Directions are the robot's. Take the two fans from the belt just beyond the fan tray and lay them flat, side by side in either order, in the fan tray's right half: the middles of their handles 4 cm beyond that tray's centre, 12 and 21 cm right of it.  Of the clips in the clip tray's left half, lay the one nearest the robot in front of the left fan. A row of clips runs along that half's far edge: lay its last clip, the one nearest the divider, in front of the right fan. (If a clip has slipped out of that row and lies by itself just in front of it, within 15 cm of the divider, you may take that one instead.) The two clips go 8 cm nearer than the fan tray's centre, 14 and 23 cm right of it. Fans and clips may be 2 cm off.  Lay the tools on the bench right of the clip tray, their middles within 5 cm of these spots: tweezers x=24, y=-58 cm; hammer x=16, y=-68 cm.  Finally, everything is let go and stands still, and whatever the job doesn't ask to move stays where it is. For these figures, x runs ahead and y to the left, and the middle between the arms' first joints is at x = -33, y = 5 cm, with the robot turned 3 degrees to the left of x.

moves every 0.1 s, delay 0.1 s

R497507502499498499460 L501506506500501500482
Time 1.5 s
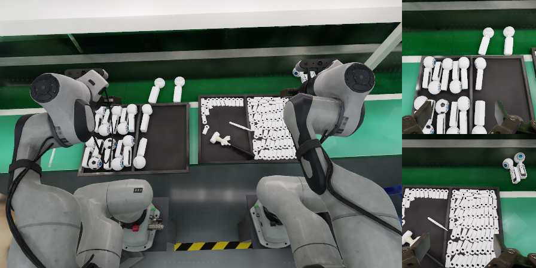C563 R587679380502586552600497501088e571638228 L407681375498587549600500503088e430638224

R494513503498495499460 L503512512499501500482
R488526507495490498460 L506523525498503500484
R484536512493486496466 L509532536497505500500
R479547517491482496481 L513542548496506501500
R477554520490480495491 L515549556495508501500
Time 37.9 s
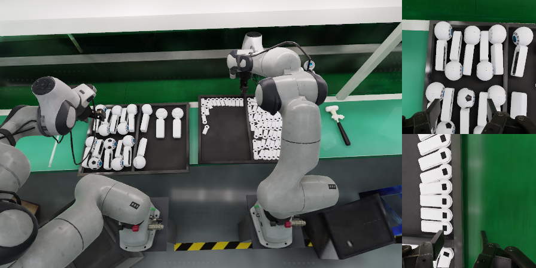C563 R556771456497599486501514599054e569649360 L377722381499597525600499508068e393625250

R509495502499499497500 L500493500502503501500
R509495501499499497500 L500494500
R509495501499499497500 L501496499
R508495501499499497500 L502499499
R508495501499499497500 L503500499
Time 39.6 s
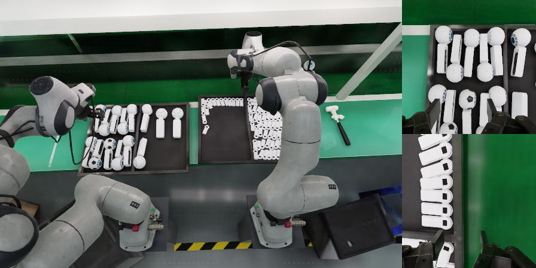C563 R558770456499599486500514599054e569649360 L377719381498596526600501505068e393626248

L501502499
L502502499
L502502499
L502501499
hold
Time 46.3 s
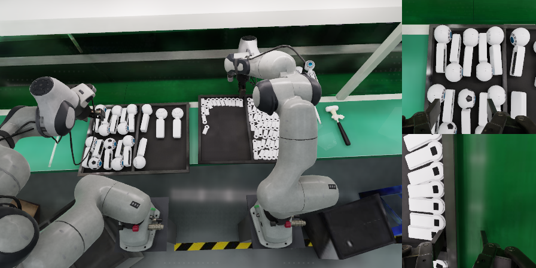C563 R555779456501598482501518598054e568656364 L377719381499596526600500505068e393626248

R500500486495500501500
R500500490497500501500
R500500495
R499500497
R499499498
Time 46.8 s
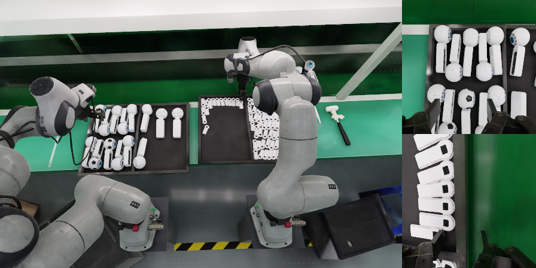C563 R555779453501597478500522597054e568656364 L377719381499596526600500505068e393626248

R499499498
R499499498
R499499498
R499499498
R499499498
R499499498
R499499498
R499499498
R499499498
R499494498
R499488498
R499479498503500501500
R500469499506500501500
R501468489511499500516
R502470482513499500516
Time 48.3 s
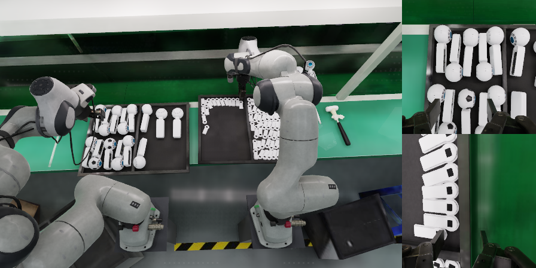C563 R554777452500598479501521598055e568653362 L377719381499596526600500505068e393626248

R503476479511500500515
R503481475510500499500
R503485478509500499500
R503489482509500499500
R503490486508500499500
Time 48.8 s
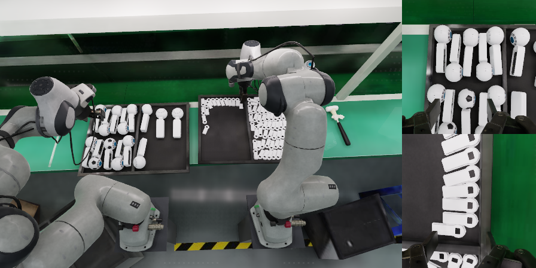C563 R554773445499599489500511599070e569640354 L377719381499596526600500505068e393626248

R503489490507501499500
R503488496506501499500
R503488498506501499500
R503488499506500498500
R503488498507500498500
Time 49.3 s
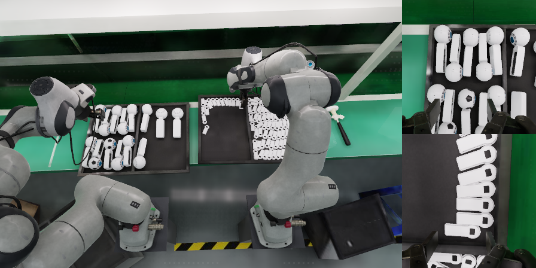C563 R555773439499600494500506600070e569635350 L377719381499596526600500505068e393626248

R503488499506500498500
R503487501506500498500
R503487504505500498500
R503487507504500498500
R503487508504500498500
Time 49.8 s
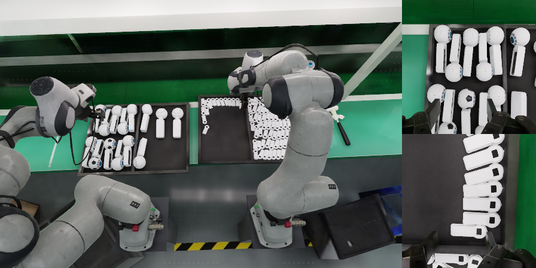C563 R555773437499600496501504600070e569633348 L377720381498596526600500505068e393626248

R503488509504500498500
R503488509504500498500
R503488509504500498500
R503488509504500498500
R503488509504500498500
R503489507503499498500
R503492504
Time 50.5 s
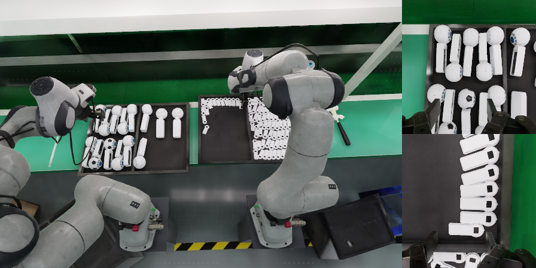C563 R555772438498600498501502600070e569632348 L377720381498596526600500505068e393626248

R502496501
hold
R502501500
R502501500
hold
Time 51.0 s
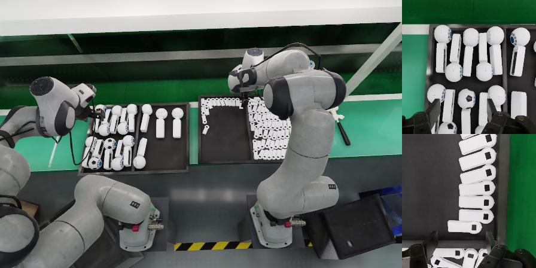C563 R555770438499600500501500600070e569631346 L377720381498596526600500505068e393626248

R502501501
R501501501
R501501501
R501500502
R501500502
R501500502
R502506502
R502511503
R502512503
R502515503
R501517504
R501519505
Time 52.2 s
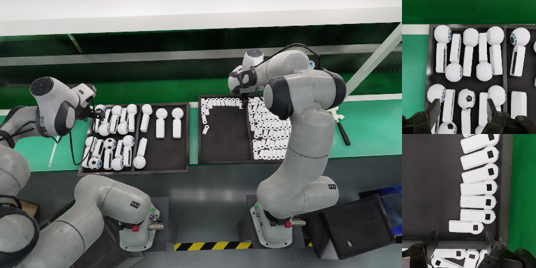C563 R555771438500600500500500600070e569631347 L377720381498596526600500505068e393626248

R501520506
R501521506
R501521506
R501520507
R502517507
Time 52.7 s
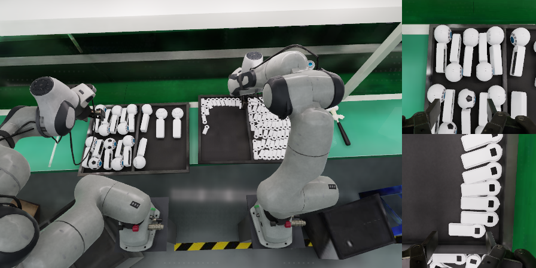C563 R555774437500600500500500600070e569633348 L377720381498596526600500505068e393626248

R502514507
R502512508
R502511508
R502510508
R502510508
R502510508
R502511508
R502511508
R501510508
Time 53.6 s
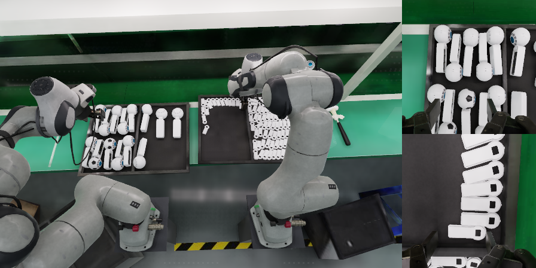C563 R555776437500600500500500600070e569634349 L377720381498596526600500505068e393626248

R501508508
R501507508
R501506507
R501506506
R501505505
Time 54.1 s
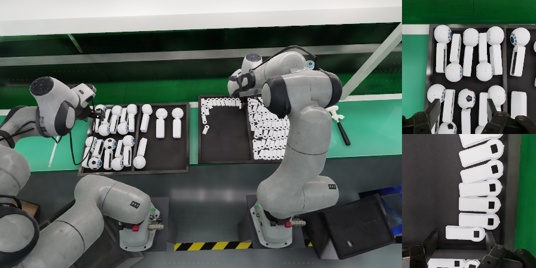C563 R555777438500600500500500600070e569634350 L377720381498596526600500505068e393626248

R501504505
R501504505
R501504505
R501504505
R501504504
R500504503
R500502502
hold
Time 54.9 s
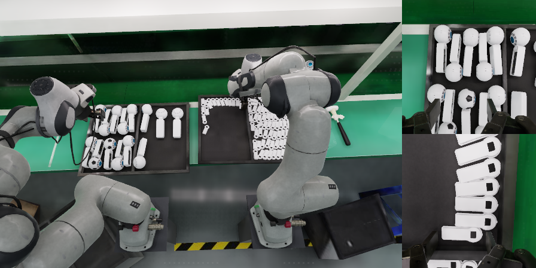C563 R556778439500600500500500600070e569636350 L377720381498596526600500505068e393626248

hold
hold
hold
R500499499500500500460
R500500499500500500460
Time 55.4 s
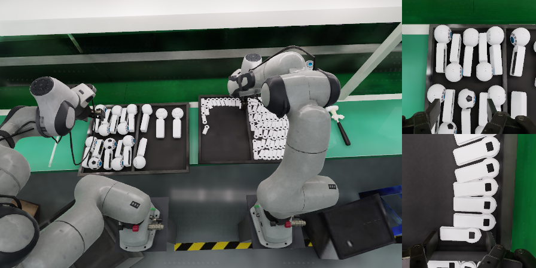C563 R555778439500600500500500600069e569636351 L377720381498596526600500505068e393626248

R500500499500500500460
R500502497499500500460
R500502497499500500460
R500502497499500500460
R500502497499500500460
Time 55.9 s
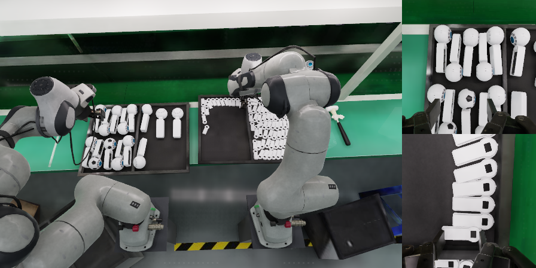C563 R555778440500600500500500600051e569636351 L377720381498596526600500505068e393626248

R500502497
R500502497
R500502497
R500502497
R500502497
R500502497
R500493497
R500484497
R497464496
R495445496
R479436484
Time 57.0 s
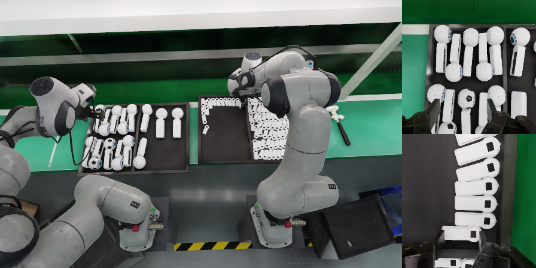C563 R556776439501600498500502600051e569635349 L377720381498596526600500505068e393626248

R464433471
R448449456
R440466443
R438480437
R439487437
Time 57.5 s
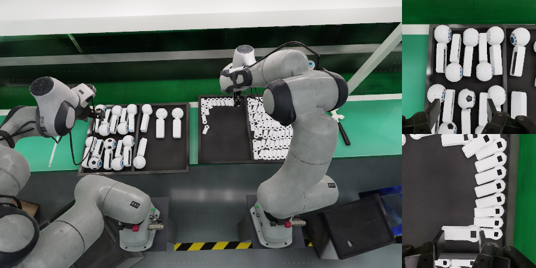C563 R541762430500600498501502600051e566626339 L377720381498596526600500505068e393626248

R442488442503500500490
R443488445504500500490
R444487446504499501490
R444486447504499501490
R444485447504499501490
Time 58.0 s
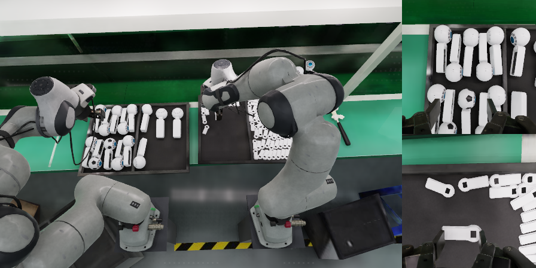C563 R517762409501600496500504600051e560621331 L377720381498596526600500505068e393626248

R445485448504500501490
R444486449504500501490
R444486449504500501490
R444487450504499501490
R444487450504499501490
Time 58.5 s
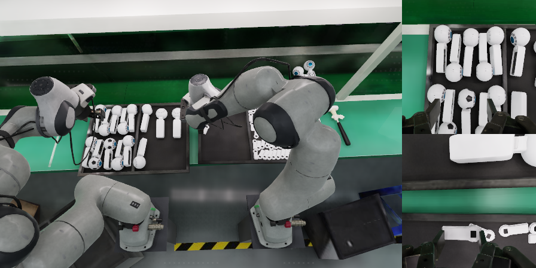C563 R494762389501600496500504600051e554619324 L377720381498596526600500505068e393626248

R445488451504499501490
R444488451504500501490
R454503461503500501490
R463518470503500502490
R477529486502500502490
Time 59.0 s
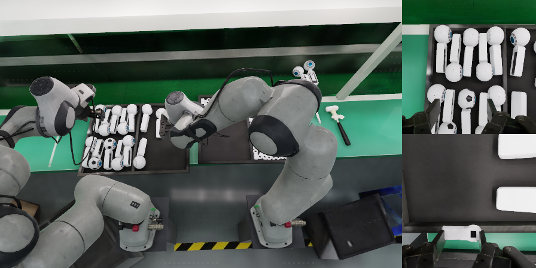C563 R474761369502600498500502600051e548619321 L377720381498596526600500505068e393626248

R487536497
R494532503
R495524507
R493516507
R492510506502500502490
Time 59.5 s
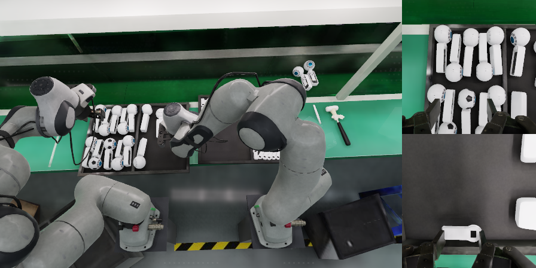C563 R472773366502600498500502600051e543624325 L377720381498596526600500505068e393626248

R491504504502499502490
R492500504502499502490
R492498504502500503490
R493496504502500503490
R493496504502500502490
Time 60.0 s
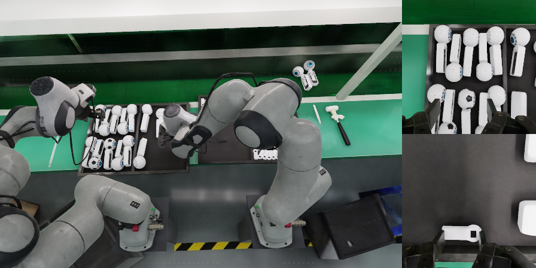C563 R471776366502600498500502600051e541626327 L377720381498596526600500505068e393626248

R494496504502500502490
R494496504502500502490
R494497504502500502490
R494497503502500502490
R494496503502500502490
R494496503502500502490
R494496503502499502490
R494496504502499502490
R494496504502499502490
R493498504502500502490
R492500505502500502490
R491502505502500502490
R490503506502499502490
R490502505502499502517
R491500505502500503517
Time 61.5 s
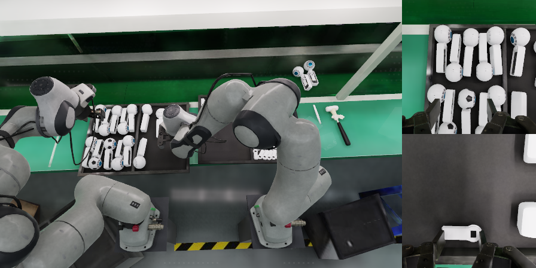C563 R471777366503600498500502600051e540626328 L377720381498596526600500505068e393626248

R492499505502500503517
R493497505502500502511
R493497504
R493496504
R494497504
R494497503
R494497503
R494497503
R494497504
R494487504
R495478503
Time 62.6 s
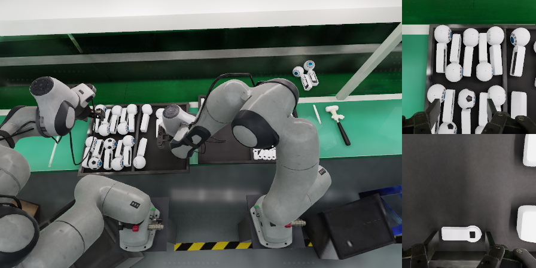C563 R469777367502600498500502600068e540627328 L377720381498596526600500505068e393626248

R497460503
R501442502
R508435504
R515434506
R520447507500506502469
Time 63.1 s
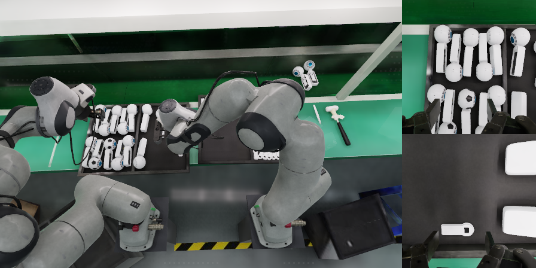C563 R468767370502600500501500600068e543623325 L377720381498596526600500505068e393626248

R523462506499513502469
R524475504499520502472
R523482503498525502487
R523485503499528502500
R523486504499529502500
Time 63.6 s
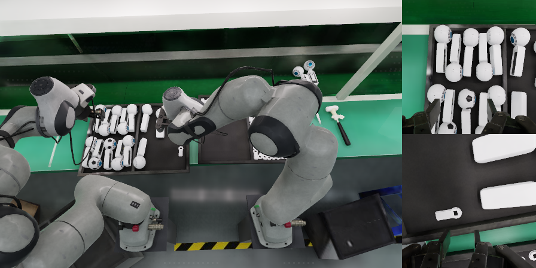C563 R473757375501600501520499598037e549619319 L377720381498596526600500505068e393626248

R523486505499529501500
R523486505499529502500
R522486505499529502500
R522487505499529502500
R522487505500529502500
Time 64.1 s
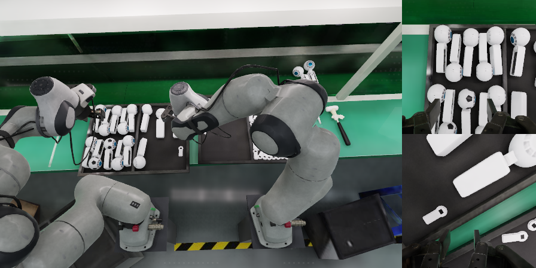C563 R479756381502600500553499585037e550618319 L377720381498596526600500505068e393626248

R522487505500530502500
R522487505500530502500
R521487505500530503500
R521487505499529503500
R521488506500529503500
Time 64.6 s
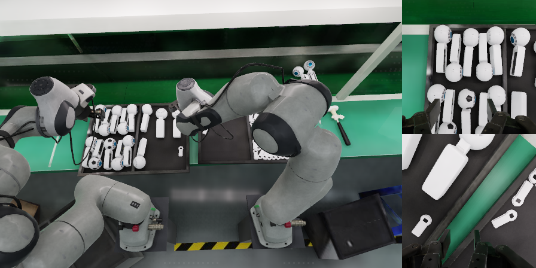C563 R485756386503600500580498560037e552617319 L377720381498596526600500505068e393626248

R521488506500529503500
R520488506500530503500
R519488505500530503500
R519488505500530503500
R519488505500529503500
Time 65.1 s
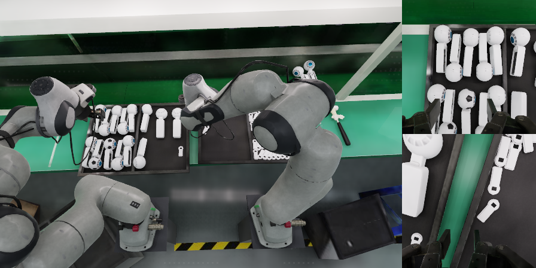C563 R492756391503600500596497528037e553617320 L377720381498596526600500505068e393626248

R519488506500529503500
R519489506500529504500
R518490506500530504500
R517492506501530504500
R516495506501530503500
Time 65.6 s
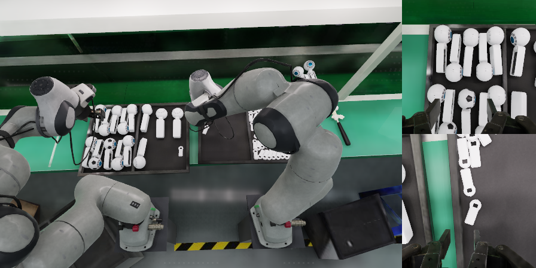C563 R498757396503600499600497492037e554617321 L377720381498596526600500505068e393626248

R514500505501526504500
R513505505501522504500
R511518505501514504500
R510531505500508504500
R505535504500505504500
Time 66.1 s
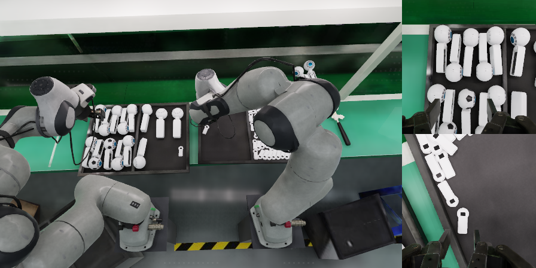C563 R504759399503600500594497465037e554618322 L377720381498596526600500505068e393626248

R502535502499503503500
R499523501500502503500
R497510502500502503500
R496500503501502504500
R496494504501502503500
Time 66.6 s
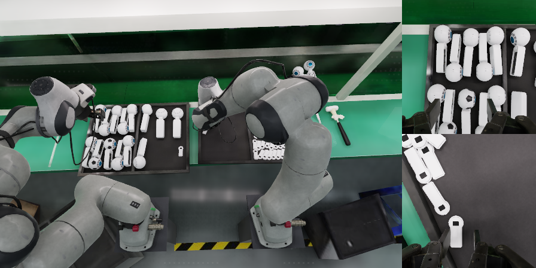C563 R506770399503600499593497464037e551622328 L377720381498596526600500505068e393626248

R496494504501502503500
R497494503500502503500
R497494502500502503500
R497495502500502503500
R497495501500502503500
R497495501500502503500
R497495501500502503500
R497495501500502503500
R497495501500502503500
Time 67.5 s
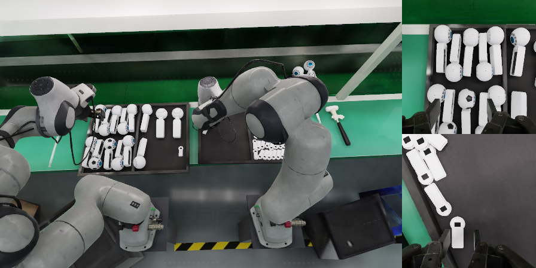C563 R505770399503600500593497464037e551622328 L377720381498596526600500505068e393626248

R498495501500501503500
R499495501
R500496500
R500496500
R499496499
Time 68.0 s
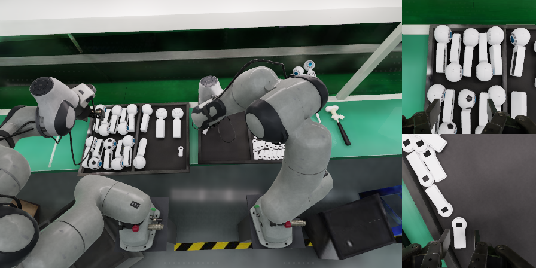C563 R505770400501600499592499461037e551622328 L377720381498596526600500505068e393626248

R499496499
R499496499
R499496499
R499496499
R500497499
R500497499
R501497499
R501497498
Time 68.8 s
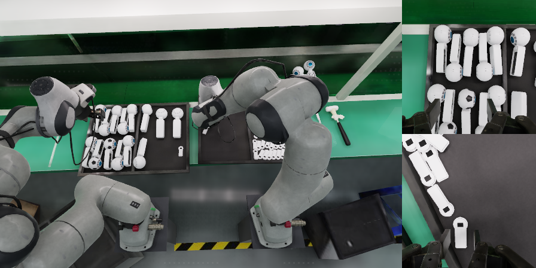C563 R505770400500600499593500462037e552622329 L377720381498596526600500505068e393626248

R501497498
R500502502
R500506505
R500507506
R500511505
R499515505
R498518504
R498520504
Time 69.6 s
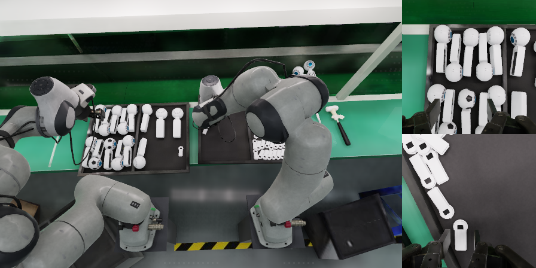C563 R505770401500600500593500462037e552622329 L377720381498596526600500505068e393626248

R498520504
R498517504
R498516504
R499515504
R499513503
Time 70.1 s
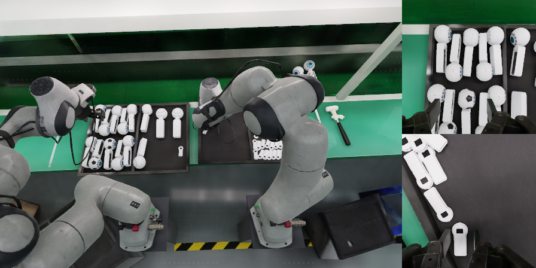C563 R505774401500600500593500462037e550624331 L377720381498596526600500505068e393626248

R499511503
R499510503
R499508503
R499508503
R499508503
R499508503
R499508503
R499508503
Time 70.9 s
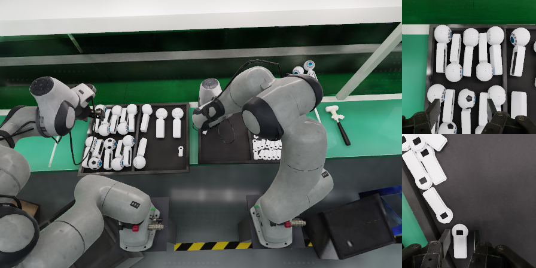C563 R505775401500600500593500462037e550625332 L377720381498596526600500505068e393626248

R499507502
R500504502
hold
hold
hold
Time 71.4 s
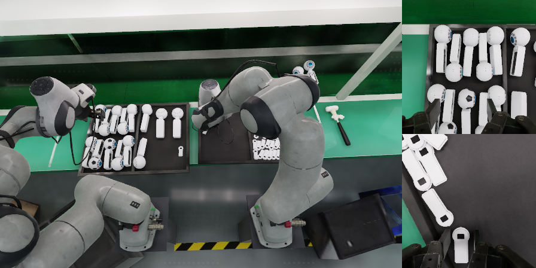C563 R504777402500600499593500462037e549626334 L377720381498596526600500505068e393626248

hold
hold
hold
hold
R501500500
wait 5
R500501499500500500463
R500501499500500500463
R500501499500500500466
R500501499500500500481
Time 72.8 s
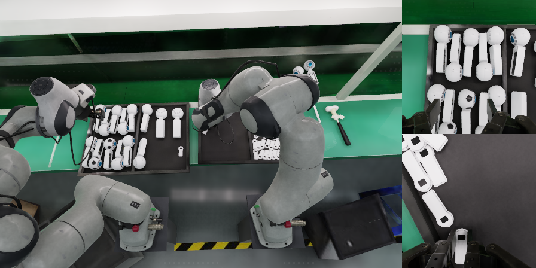C563 R504777402500600499593500462017e549626334 L377720381498596526600500505068e393626248

R500501499500500500485
R500501499500500500485
R500501499500500500485
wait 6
R500491499
R500482499
R497462498
R494443496
R476436485500497499490
R459436474500494499490
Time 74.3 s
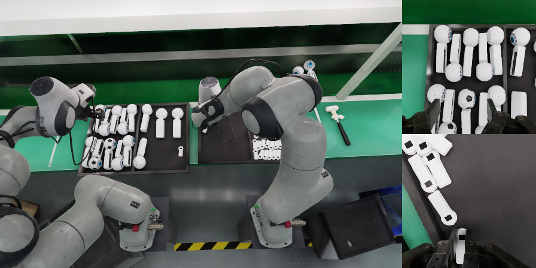C563 R503772403499600500593501463015e550624331 L377720381498596526600500505068e393626248

R442452463500491499490
R434470458499489499490
R432484458499488498490
R433492462499488498490
R434494467500488497490
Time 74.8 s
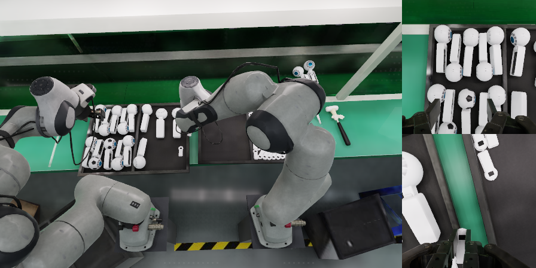C563 R481759389498600500597502477015e548620322 L377720381498596526600500505068e393626248

R433497470500488497490
R432499472500488497490
R430500472500487497490
R439512478501490497490
R449524483501492497490
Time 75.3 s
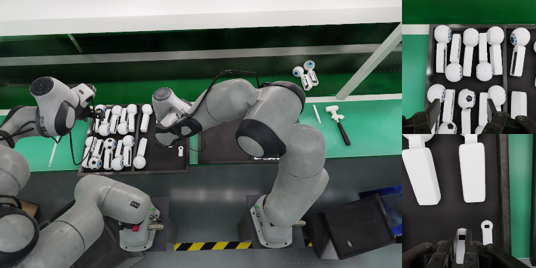C563 R456758374497600499600503496015e540623321 L377720381498596526600500505068e393626248

R469533493501496496490
R483537501501499497490
R492530508
R496521511502502499490
R497513511502502499490
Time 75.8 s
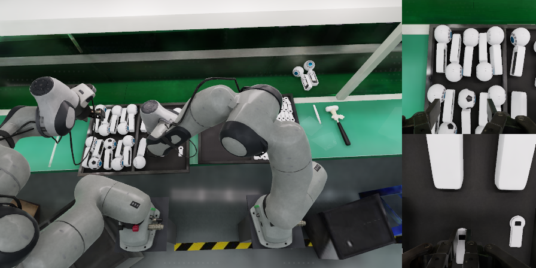C563 R446771368499600498600501502015e531631325 L377720381498596526600500505068e393626248

R496508509503502499490
R496503508503502499490
R496500507503502498490
R496498507502502498490
R496496507502502498490
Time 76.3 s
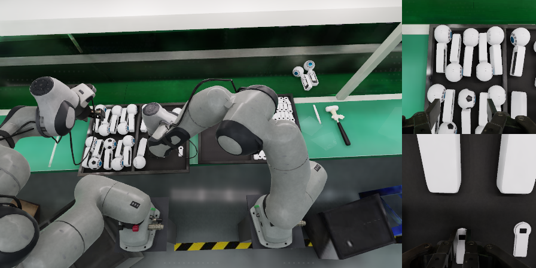C563 R446775369499600498600501502015e529633327 L377720381498596526600500505068e393626248

R497496507502501498490
R498496506502501498490
R498497506502501498490
R498497506502501498490
R498497506502501498490
R498497506502501498490
R498496506502501498490
R499497505502502498490
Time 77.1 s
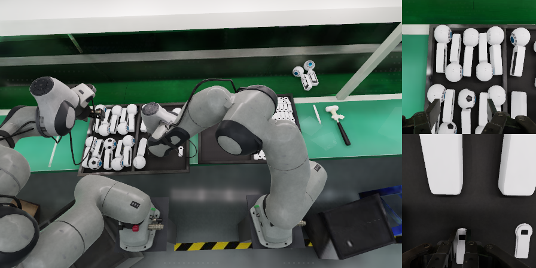C563 R446774370499600498600501502015e529634327 L377720381498596526600500505068e393626248

R500498503
R501499501
hold
hold
hold
